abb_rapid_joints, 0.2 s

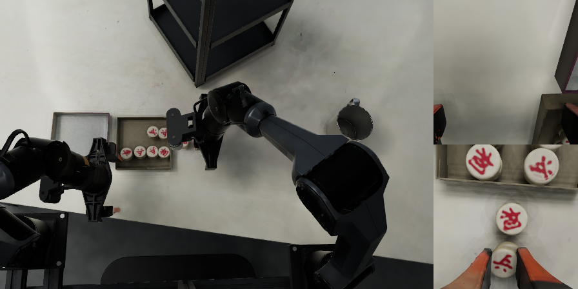R joints 37 116 -69 16 45 -70, 247 -12 23, -6 18 -98, 98 19 -3, 24. L joints -33 73 -20 -30 36 -103, 127 157 29, 6 -31 -95, 99 13 2, 100. Camera -2 0 858, 28 -6 -96, 11 -99 9
T_ROB_R: MoveAbsJ [36.9,116.1,-68.6,15.7,45.4,-70.1], vmax, fine, tool0;
T_ROB_R: g_MoveTo 23.7;
T_ROB_L: MoveAbsJ [-32.9,72.9,-19.9,-29.7,36.2,-102.6], vmax, fine, tool0;
T_ROB_L: g_MoveTo 99.8;

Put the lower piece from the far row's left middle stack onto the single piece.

T_ROB_R: MoveAbsJ [36.7,116.5,-69.1,15.9,45.2,-70.1], vmax, fine, tool0;
T_ROB_R: g_MoveTo 12.4;
T_ROB_L: MoveAbsJ [-32.7,74.3,-20.6,-29.4,37.2,-102.7], vmax, fine, tool0;
